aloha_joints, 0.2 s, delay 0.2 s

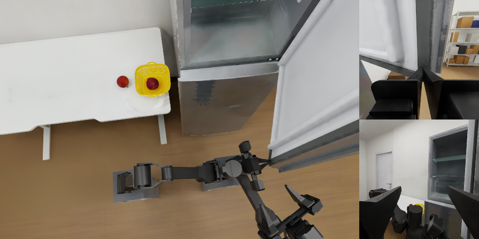R joints 15 12 113 -85 -11 0, -124 -249 556, 85 45 28, 45 -89 5, 86. L joints -93 113 76 34 -8 0, -4 -343 338, 10 -99 -5, -100 -9 -1, 0. Camera -85 14 1224, 32 -4 -95, -13 -99 0
[-1.620, 1.968, 1.320, 0.599, -0.144, 0.003, 0.00, 0.268, 0.203, 1.980, -1.485, -0.200, 0.004, 1.00]

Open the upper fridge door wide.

[-1.639, 2.053, 1.441, 0.562, -0.143, 0.003, 0.00, 0.268, 0.203, 1.980, -1.485, -0.200, 0.004, 1.00]
